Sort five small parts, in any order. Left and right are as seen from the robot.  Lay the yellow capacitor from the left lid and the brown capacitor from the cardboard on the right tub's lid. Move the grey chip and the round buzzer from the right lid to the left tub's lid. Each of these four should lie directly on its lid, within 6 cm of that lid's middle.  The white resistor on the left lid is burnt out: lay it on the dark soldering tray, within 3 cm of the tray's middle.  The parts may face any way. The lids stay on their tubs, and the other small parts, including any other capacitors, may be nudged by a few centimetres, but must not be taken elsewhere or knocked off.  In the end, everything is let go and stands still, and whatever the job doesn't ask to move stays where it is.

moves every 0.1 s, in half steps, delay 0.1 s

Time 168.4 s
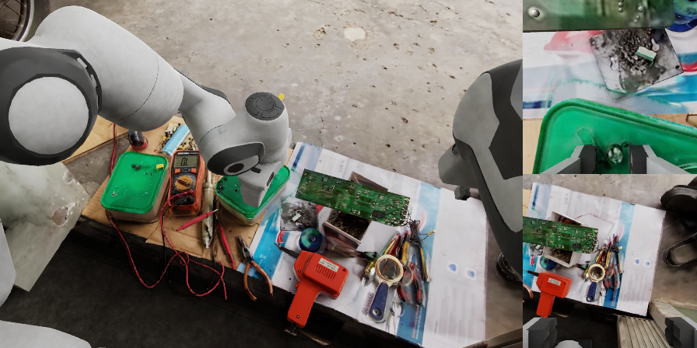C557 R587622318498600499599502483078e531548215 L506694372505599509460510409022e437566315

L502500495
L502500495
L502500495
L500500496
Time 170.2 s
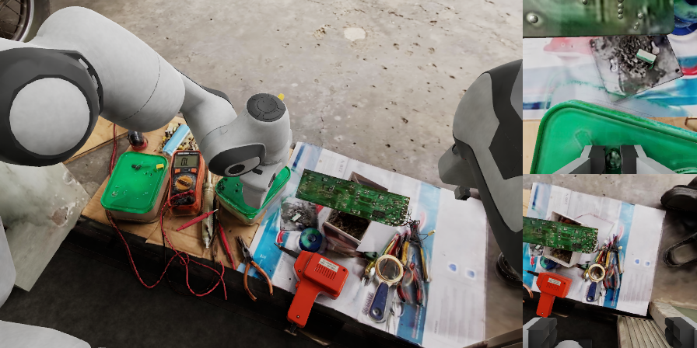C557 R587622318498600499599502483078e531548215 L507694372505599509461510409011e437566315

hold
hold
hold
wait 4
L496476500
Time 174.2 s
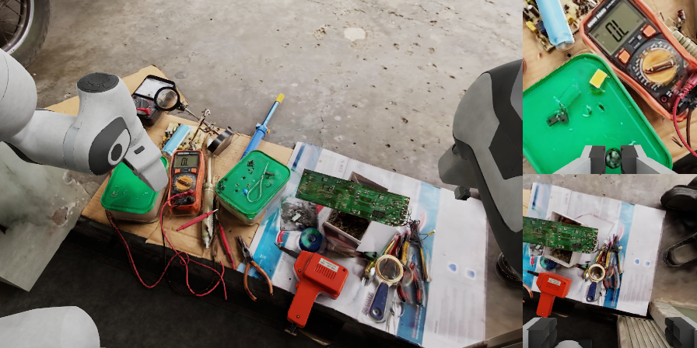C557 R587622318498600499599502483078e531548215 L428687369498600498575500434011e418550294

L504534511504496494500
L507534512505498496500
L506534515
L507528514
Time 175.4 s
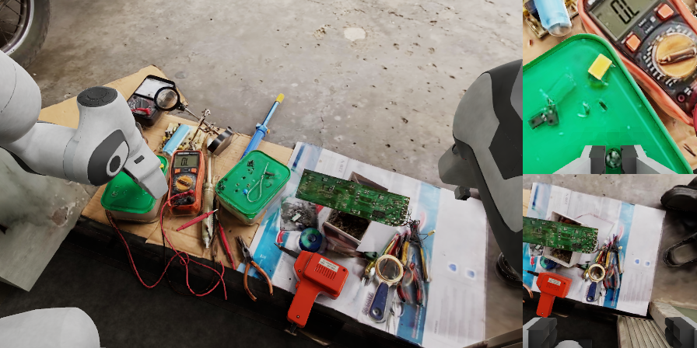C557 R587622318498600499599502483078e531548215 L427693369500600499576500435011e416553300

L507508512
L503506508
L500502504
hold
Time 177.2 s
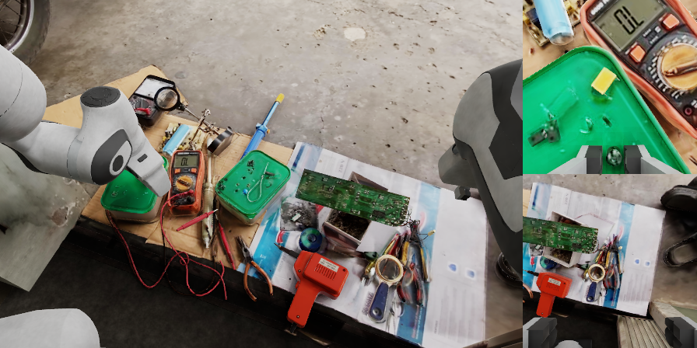C557 R587622318498600499599502483078e531548215 L428694371500600500576500435015e416554301

L500500496
L500500496
L505488502498506501500
L508476510498510501500
L510472516497524503500
L508470523496538506500
L507474530496548506509
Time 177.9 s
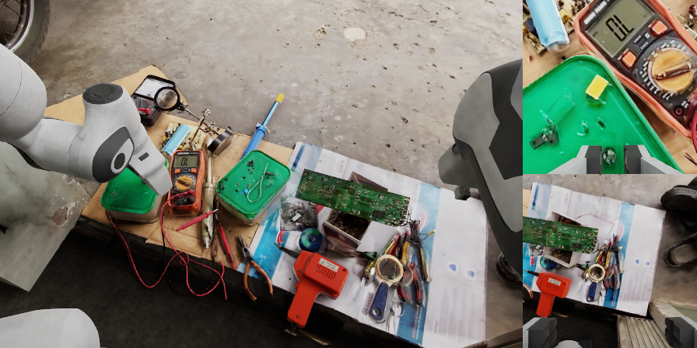C557 R587622318498600499599502483078e531548215 L430691371499600500571501429015e417553300

L506476534494554507509
L506482534494556507506
L506486534494556507500
L505490532494556507500
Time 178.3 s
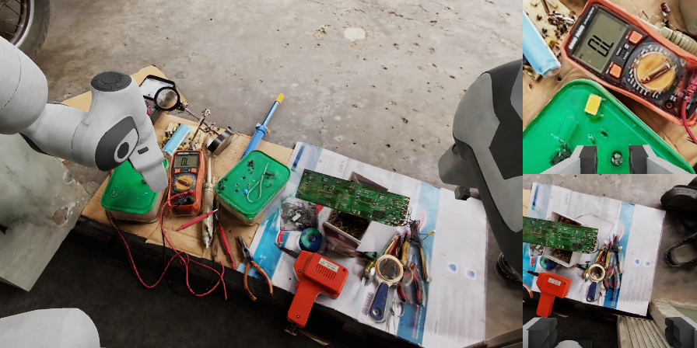C557 R587622318498600499599502483078e531548215 L432688375496600499550502414023e418552298

L505492532494556507500
L505496532494556507500
L505498530494556507500
L505506530494544507500
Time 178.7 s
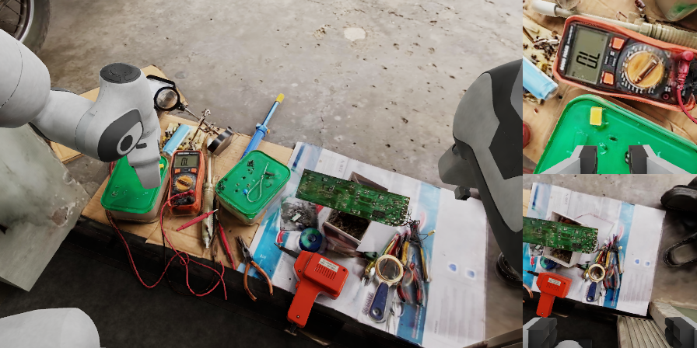C557 R587622318498600499599502483078e531548215 L434686377492600500525502403023e418552299

L505514530495532504500
L505520530494524502500
L505526526494516500500
L504532522494510500500
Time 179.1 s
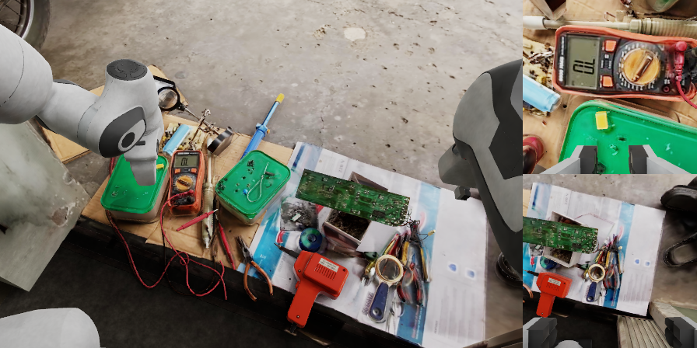C557 R587622318498600499599502483078e531548215 L434686379490599501513502401023e418553300

L503532520496508500500
L502526518496506500500
L501520519
L501516519
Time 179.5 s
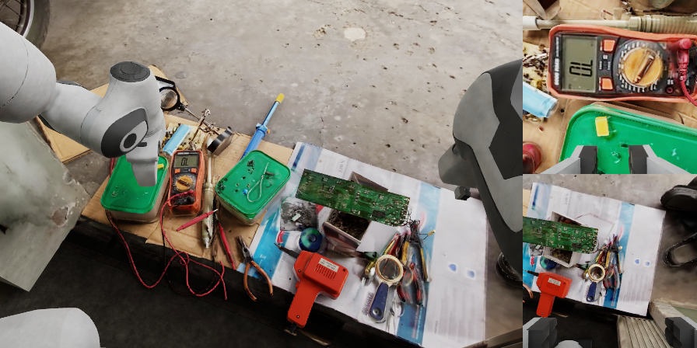C557 R587622318498600499599502483078e531548215 L434688380490599499512501401023e417554302

L500514517
L500514517
L499514515
L500510511
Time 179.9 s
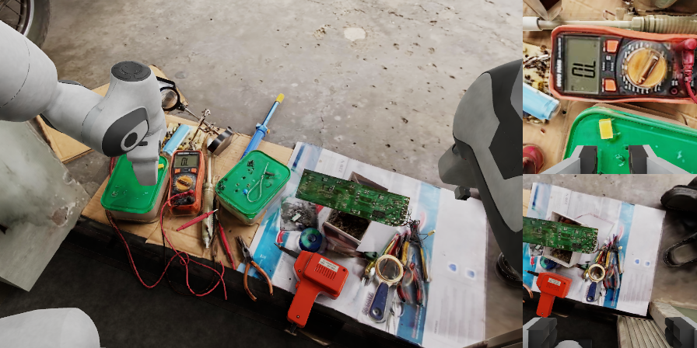C557 R587622318498600499599502483078e531548215 L434688381490599500511501401023e417555303

L500506504
hold
hold
L499496498
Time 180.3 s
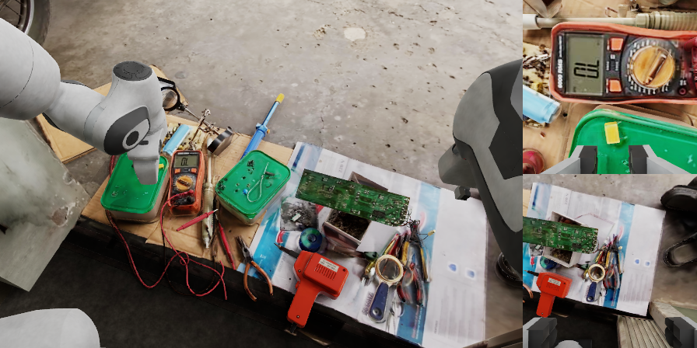C557 R587622318498600499599502483078e531548215 L434690382490600498510499401023e416556305

L499496498
L499496498
L499496498
L499496498
L499496498
L499496498
L499496496
L500504500500504500500
L501512502500506500500
L501518504500508500500
L501524504500510500500
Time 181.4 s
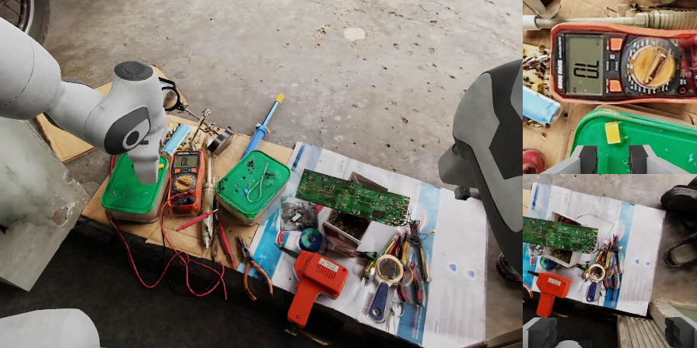C557 R587622318498600499599502483078e531548215 L434690382489599499508500400023e417556305

L503530503499510498500
L504532505501510497500
L505530502500508496500
L505528502502504495500
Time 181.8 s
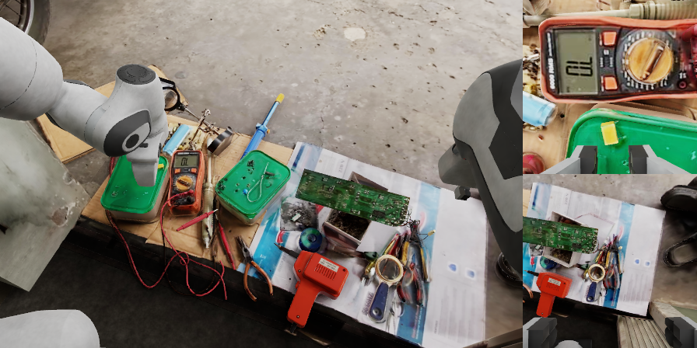C557 R587622318498600499599502483078e531548215 L434692381487599498503499400023e417557306

L506522504502502495500
L506518504502502495500
L508516505502502495500
L508514505502500495500
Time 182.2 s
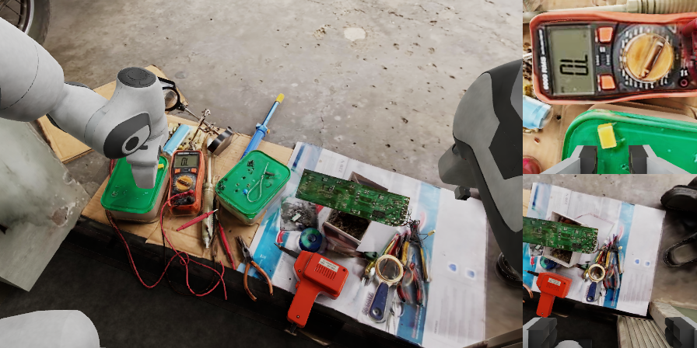C557 R587622318498600499599502483078e531548215 L434693381487599498503498400023e416557307

L508514505502500495500
L507514506502500495500
L506514504
L503512503
L501506504
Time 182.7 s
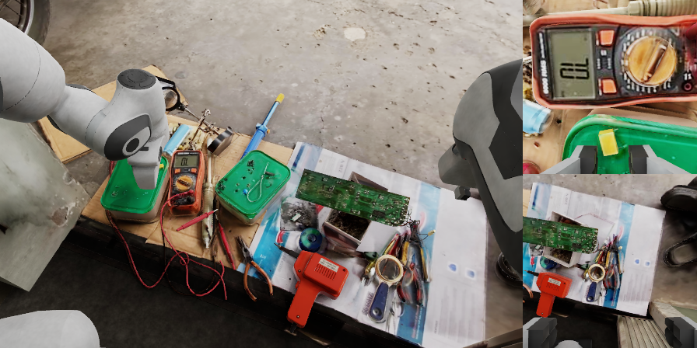C557 R587622318498600499599502483078e531548215 L434695381489599499503499400023e416558308

hold
L500498504
hold
hold
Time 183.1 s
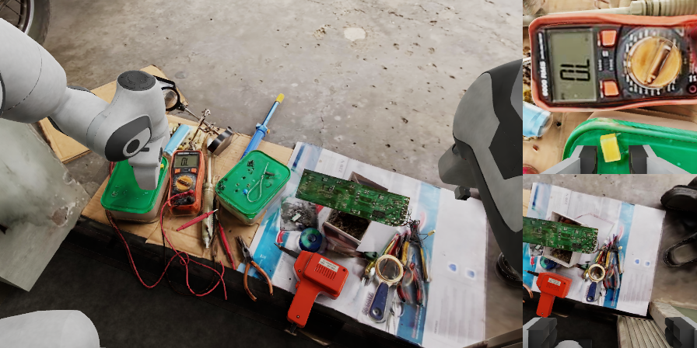C557 R587622318498600499599502483078e531548215 L435695382490599499503500400023e416559308

hold
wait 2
L499498498500500500495
L499498498500500500495
L499498498500500500494
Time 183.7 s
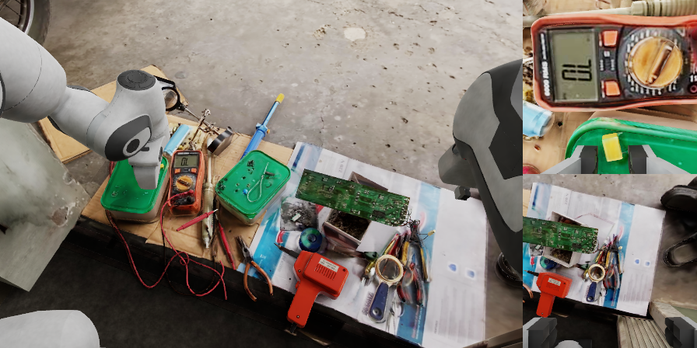C557 R587622318498600499599502483078e531548215 L435695382490599499503500400013e416559308

L499498498500500500495
L499498498500500500495
L499500498500500500495
L499498498500500500495
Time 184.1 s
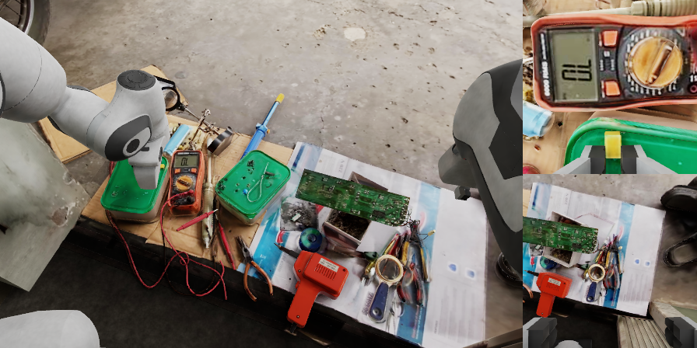C557 R587622318498600499599502483078e531548215 L435695382490599499503500400011e416559308

L499498498500500500495
L499500498500500500507
hold
hold
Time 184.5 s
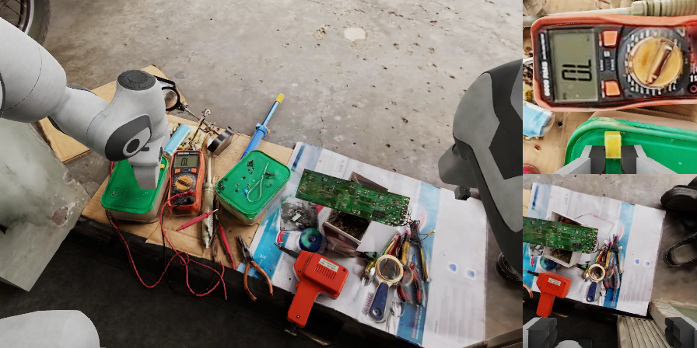C557 R587622318498600499599502483078e531548215 L435695382490599499503500400011e416559308

hold
L501476497
L503454497
L539430490500506500500
L573414479498512501500
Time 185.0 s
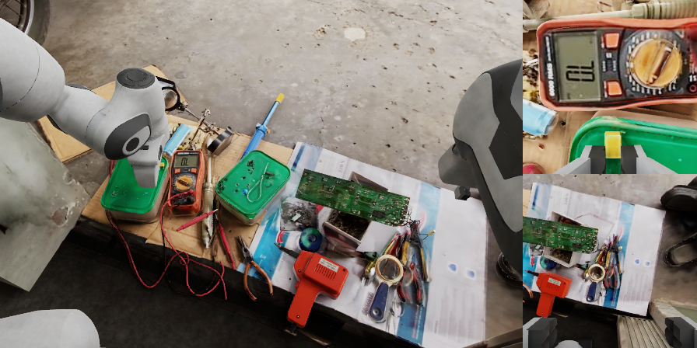C557 R587622318498600499599502483078e531548215 L435692383490600501501501400011e417557306

L598428470498516501500
L606450463496518501500
L601474463496518501500
L574490469494512500500
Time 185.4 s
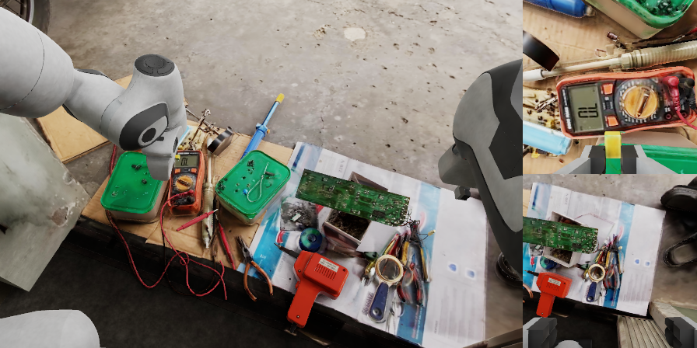C557 R587622318498600499599502483078e531548215 L450683381490599503490502401011e421554301

L571498472494512500500
L574498475496512500500
L587498475496514501500
L573500479496510501500
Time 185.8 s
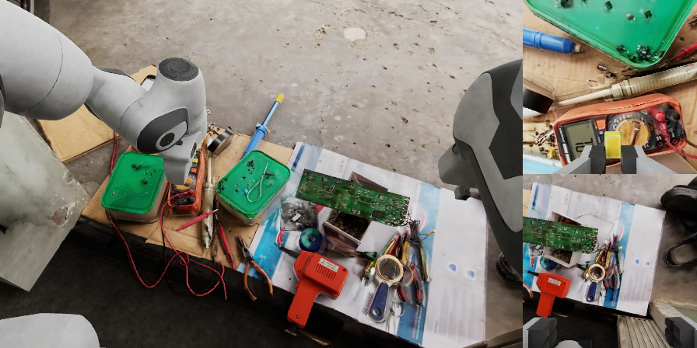C557 R587622318498600499599502483078e531548215 L461683378490599503481502402011e424553301

L579504482496512501500
L582506487496512501500
L588510489496512501500
L570510493496508501500
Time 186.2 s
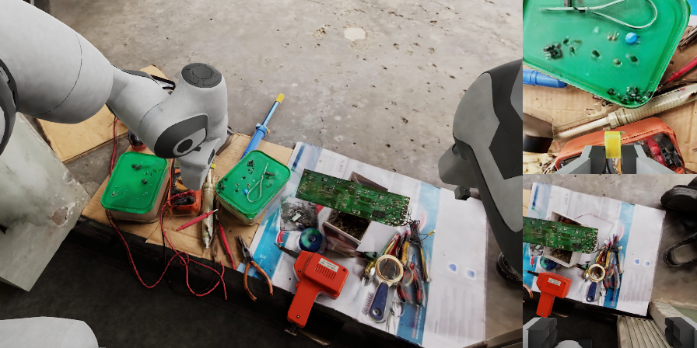C557 R587622318498600499599502483078e531548215 L472683374491600504472501404011e427554301

L561522497497504503500
L549532499
L543536501497500503500
L535534502
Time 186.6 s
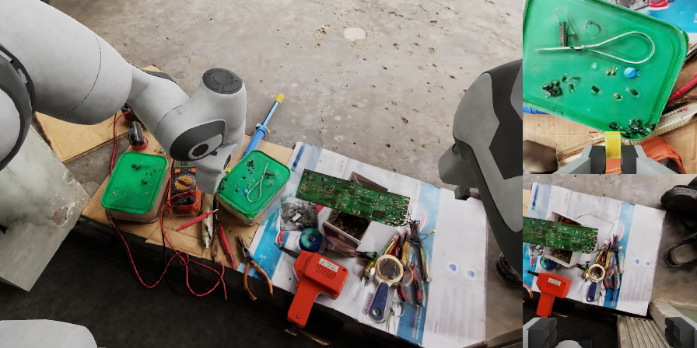C557 R587622318498600499599502483078e531548215 L480685373491600504468501405011e429556304

L525534506
L517532506499494503500
L514530508499494503500
L514530508501494502500
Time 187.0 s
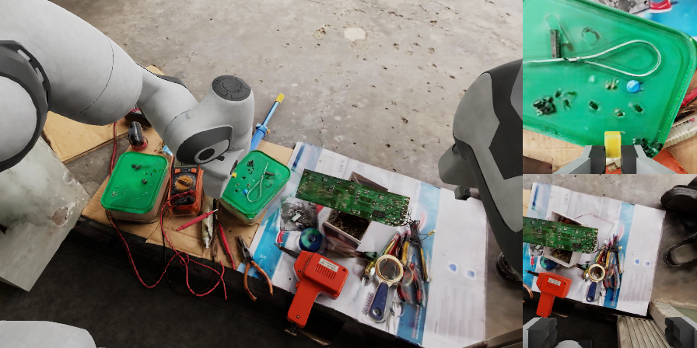C557 R587622318498600499599502483078e531548215 L482689373491600503467500406011e430558307

L514524508
L515524507
L515524507
L514524508
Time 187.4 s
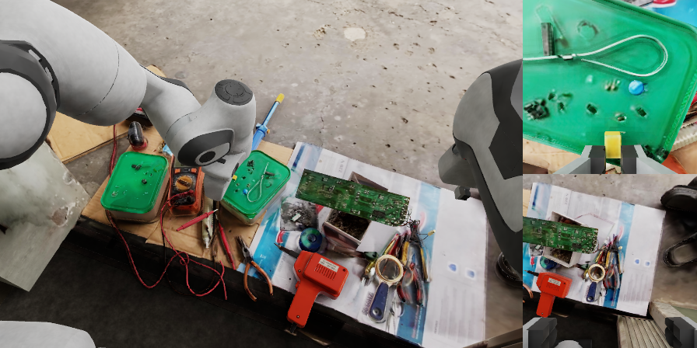C557 R587622318498600499599502483078e531548215 L482691373490599503467499406011e431559309

L513520506
L513516506
L513512506
L514508508
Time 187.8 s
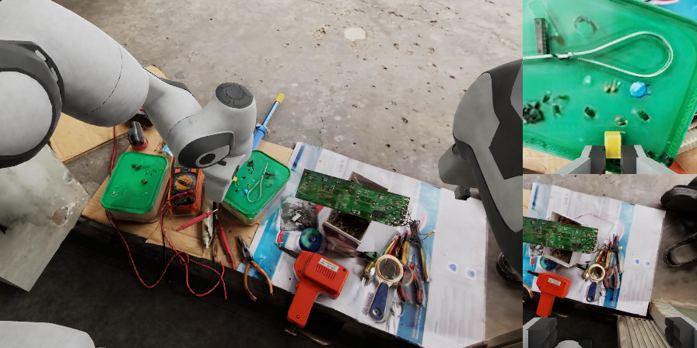C557 R587622318498600499599502483078e531548215 L482693372490599503467499406011e431560310

L514508508
L513508506
L508506504
L503504501
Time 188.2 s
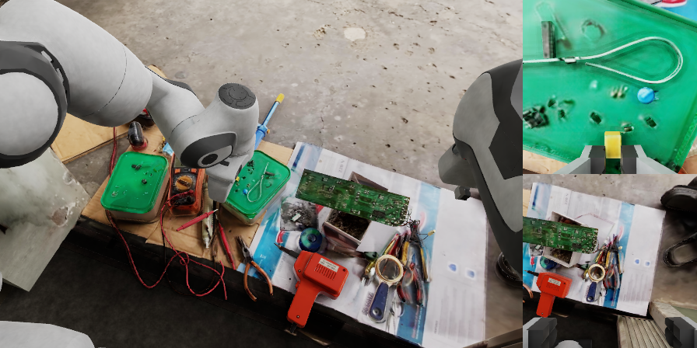C557 R587622318498600499599502483078e531548215 L483694373490599503469500405011e432561311

hold
hold
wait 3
L500498500500500500514
L500498500500500500510
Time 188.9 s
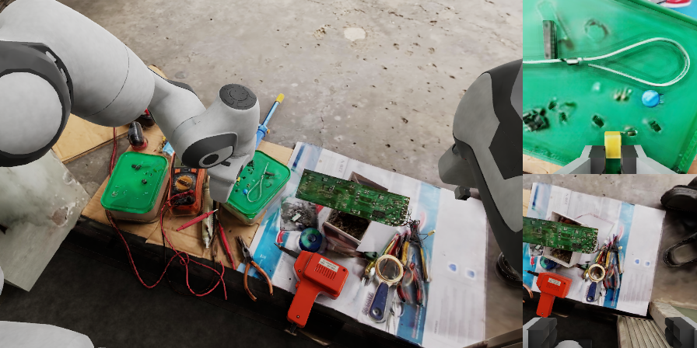C557 R587622318498600499599502483078e531548215 L483694373490599503469500405014e432561311

L500498500500500500506
hold
hold
hold
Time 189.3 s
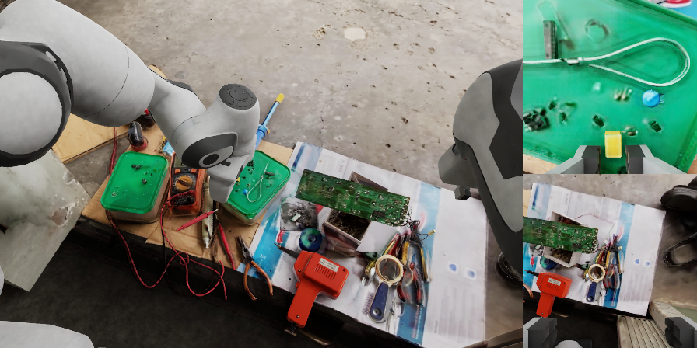C557 R587622318498600499599502483078e531548215 L483694374490599503469500405019e432561311

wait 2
L502480499
L506462500
L532452501497502497500
L556446503495504493500
L562452501493504494500
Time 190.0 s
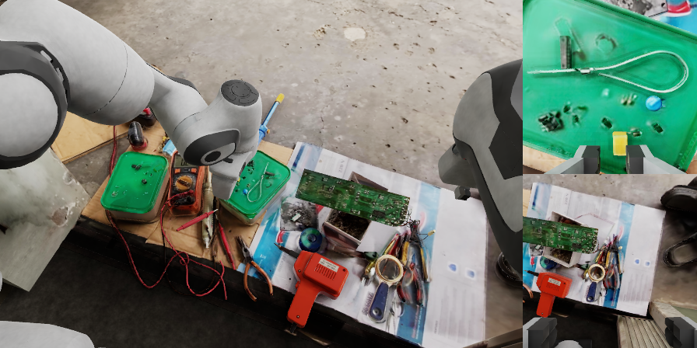C557 R587622318498600499599502483078e531548215 L488690375492600505469502405019e432561310

L571466502491506493500
L569480502489508493500
L561492503489508493500
L558504502489506493500
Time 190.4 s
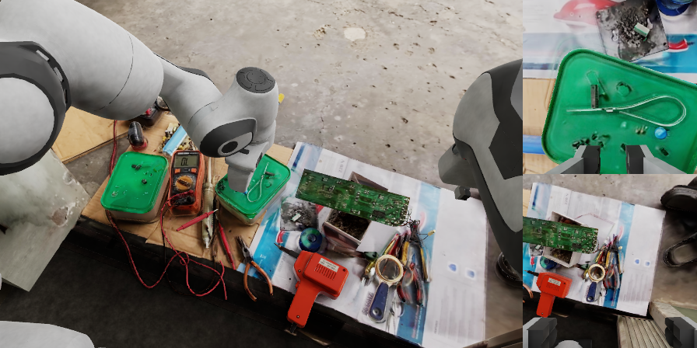C557 R587622318498600499599502483078e531548215 L498684376496600505467504406019e434561310

L552514502487506494500
L546516502487506494500
L534516500488504496500
L526516501489504498500
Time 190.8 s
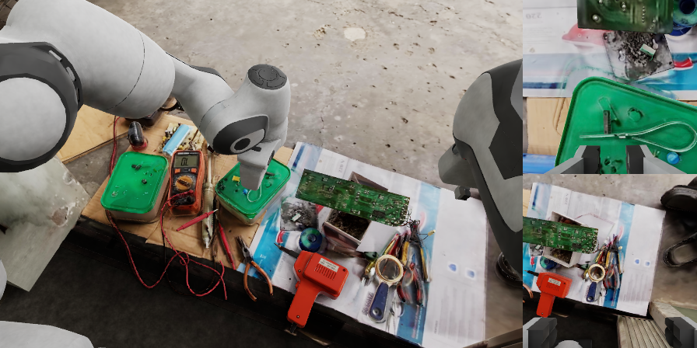C557 R587622318498600499599502483078e531548215 L504685377500600504466503406019e435563312

L521516499491504499500
L521518499491504499500
L518516498492504501500
L514520497492502501500
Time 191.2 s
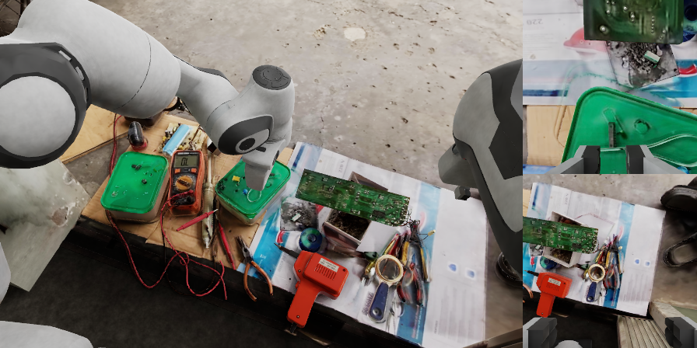C557 R587622318498600499599502483078e531548215 L507686377501600503466503406019e436565314

L510522498492502501500
L506520500494502502500
L504516500494502502500
L503512501
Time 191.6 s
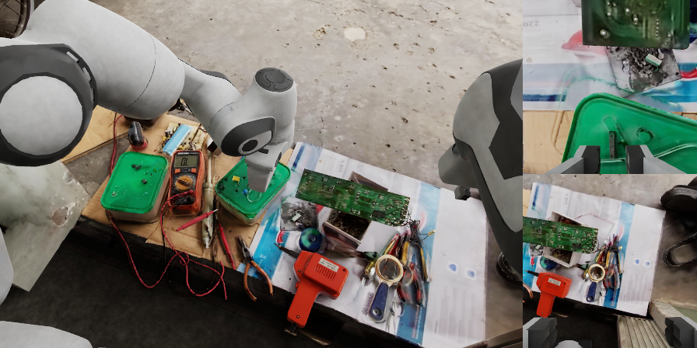C557 R587622318498600499599502483078e531548215 L508688376501600502465502406019e436566315

L502508499
L502508499
L502506499
L502506499
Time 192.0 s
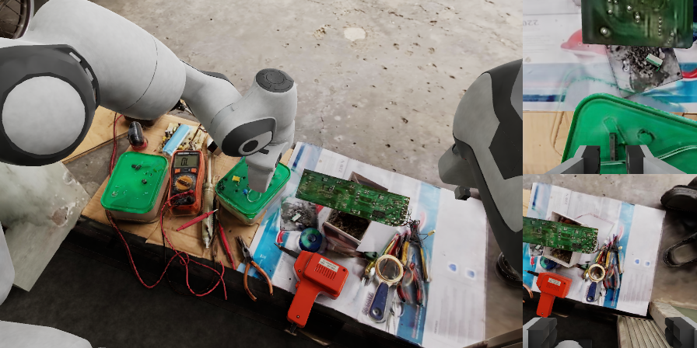C557 R587622318498600499599502483078e531548215 L508689377500600501465501406019e437566315

L502504499
hold
hold
hold
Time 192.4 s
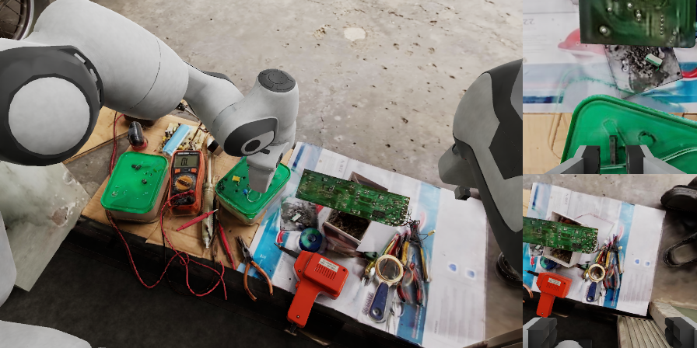C557 R587622318498600499599502483078e531548215 L508690377500600500464500407019e437567316

hold
hold
hold
L501508502500498500500
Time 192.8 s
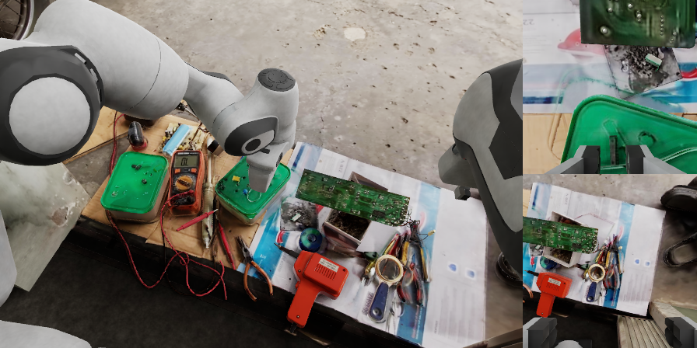C557 R587622318498600499599502483078e531548215 L508690377500600500464500407019e438567316

L501516504500496500500
L504520505
L504524505500494500500
L505524502502492499500
L505522502502490499500
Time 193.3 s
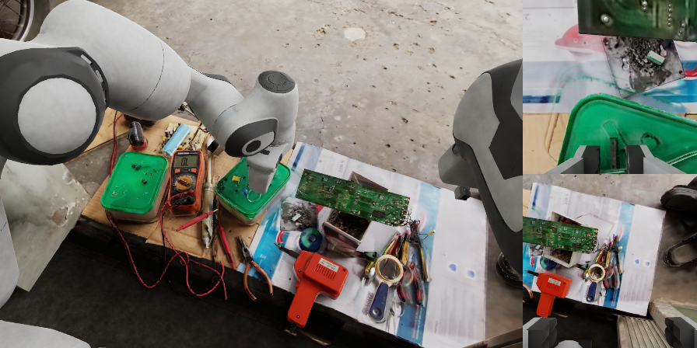C557 R587622318498600499599502483078e531548215 L508692377499600499465498406019e438568317

L504518500502492499500
L503514497503492497500
L502510499503494497500
L503506501505494496500
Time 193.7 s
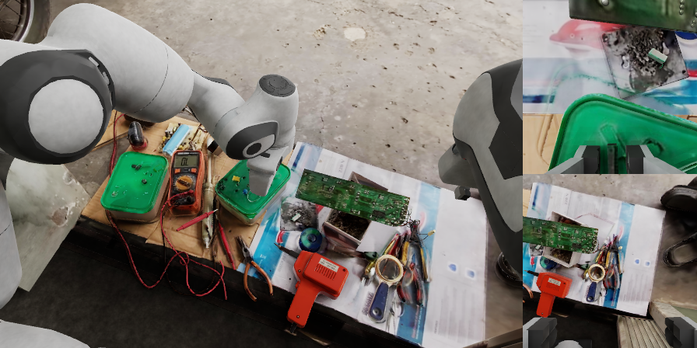C557 R587622318498600499599502483078e531548215 L507694376499600497466497406019e439570318

L503504501505494496500
L504502500505494496500
L504502500505494496500
L504502500505494496500
L502504499504496499500
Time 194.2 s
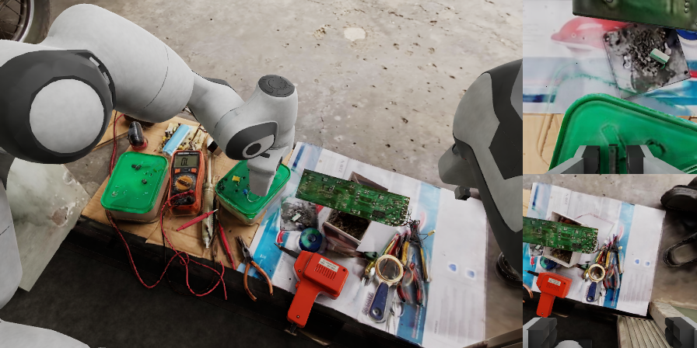C557 R587622318498600499599502483078e531548215 L508694377500600498468498405019e439570318

L499504496
L497504497
L497502497
hold
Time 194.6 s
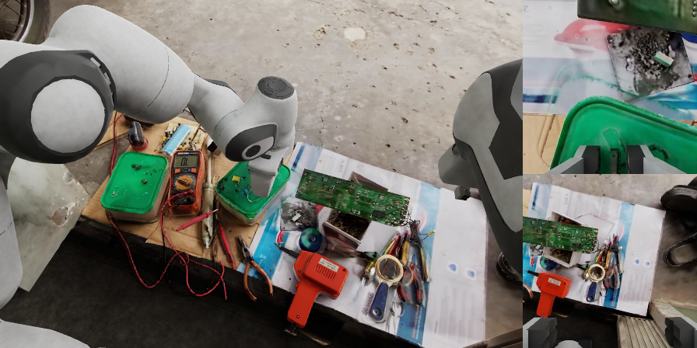C557 R587622318498600499599502483078e531548215 L508695377500600499469499405019e439570318

hold
hold
L497498499500500500495
L497498499500500500495
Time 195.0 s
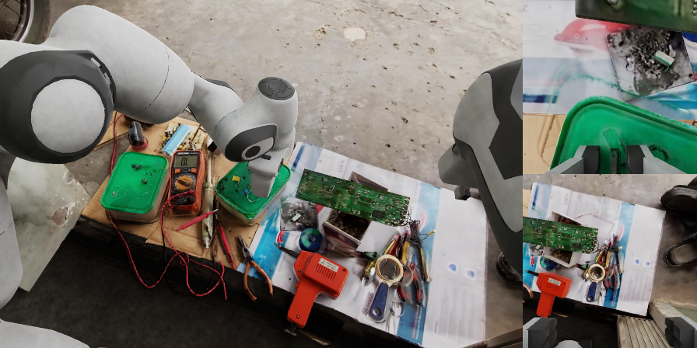C557 R587622318498600499599502483078e531548215 L508695377500600500469500405018e439570318

L497500499500500500494
L497498497500500500495
L497498499500500500495
L497498497500500500495
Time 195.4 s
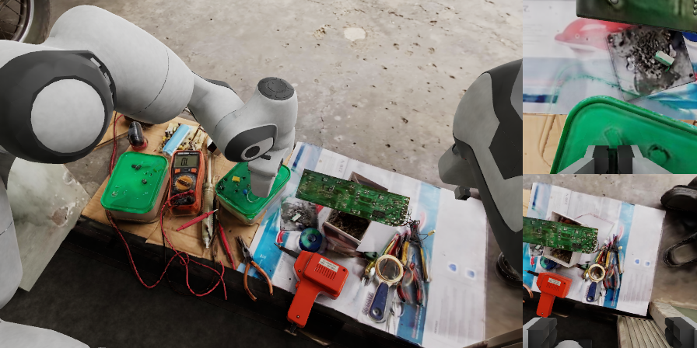C557 R587622318498600499599502483078e531548215 L508695377500600500469500405006e439570318

L497498499500500500495
L497498499500500500495
L497498499500500500507
L497498499
L499500498
hold
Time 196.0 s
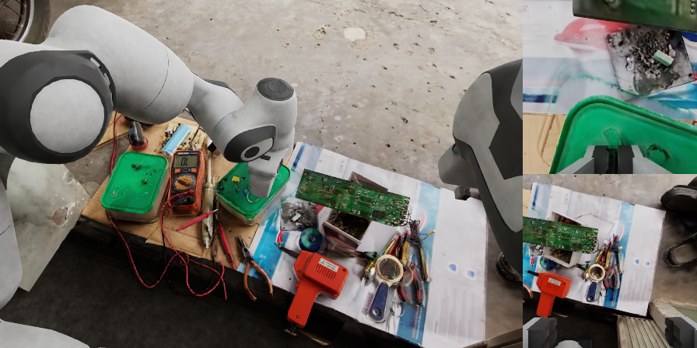C557 R587622318498600499599502483078e531548215 L508695376500600500469500405006e439569318

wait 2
L496478500
L491456499
L475446496500488500500
L462440495498476501500
L452450490498462501500
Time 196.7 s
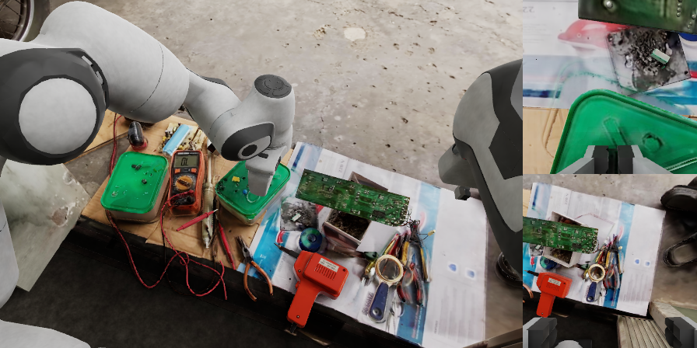C557 R587622318498600499599502483078e531548215 L505691377500600501472501404006e437567315

L450462484496452501500
L448474481496448500500
L446482481496444500500
L448488485497444499500
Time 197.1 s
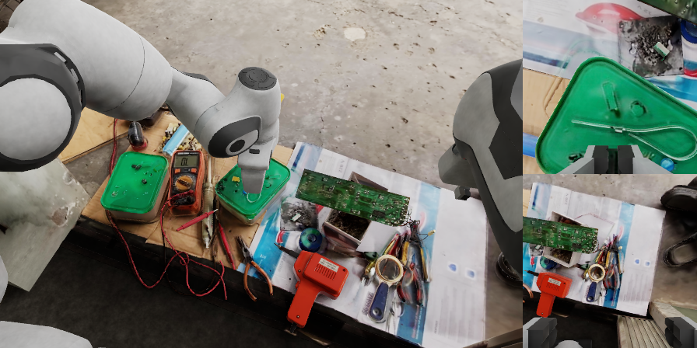C557 R587622318498600499599502483078e531548215 L497687375499600500497500400006e435562311

L449490489499444498500
L453490489500444496500
L455488489500442496500
L455488489500442496500
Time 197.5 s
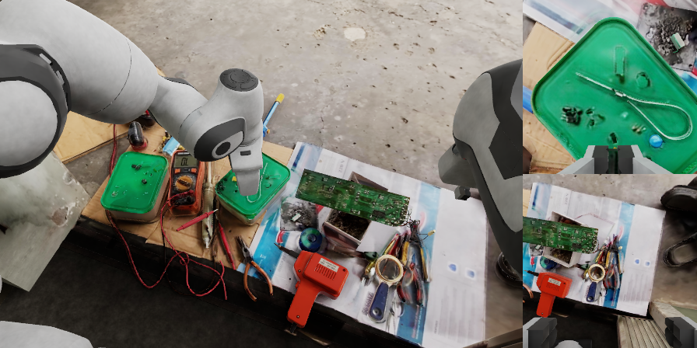C557 R587622318498600499599502483078e531548215 L488687374499600500525500403006e433559307

L456488491501442497500
L456488491501444497500
L456488491501444497500
L458488490500444496500
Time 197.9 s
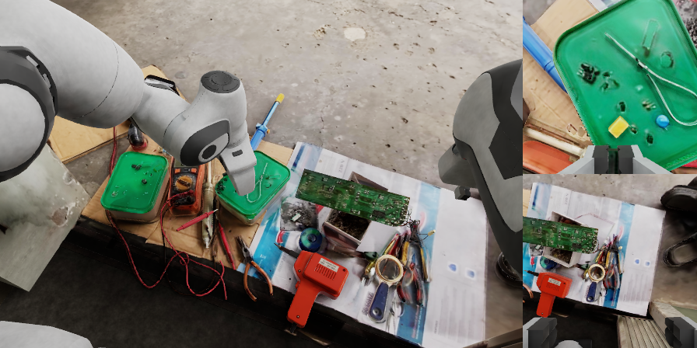C557 R587622318498600499599502483078e531548215 L480687372498600500551501414006e432556304

L458488490500442496500
L459490492500442496500
L457490492501444497500
L459490492501444497500
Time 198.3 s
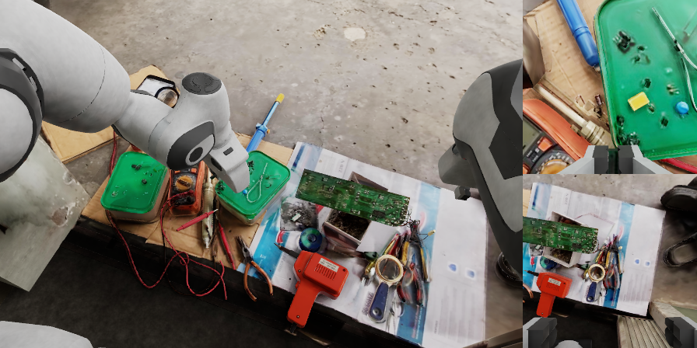C557 R587622318498600499599502483078e531548215 L472687371499600500573501432006e431554301

L459490492501444497500
L459490492501444497500
L459490492501444497500
L461490493501444497500
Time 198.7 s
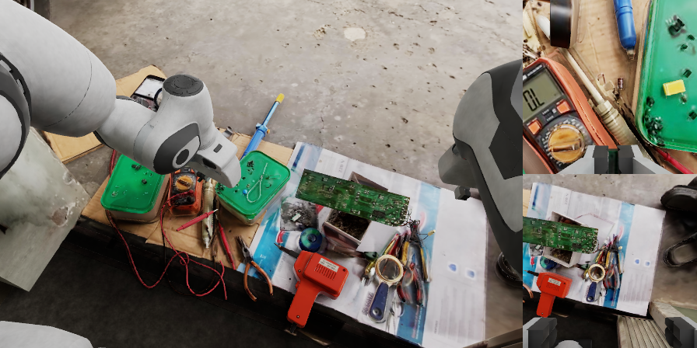C557 R587622318498600499599502483078e531548215 L464687370498600499589501455006e429553298

L461490493500442496500
L461490493500442496500
L461490493503444497500
L459490494503444497500
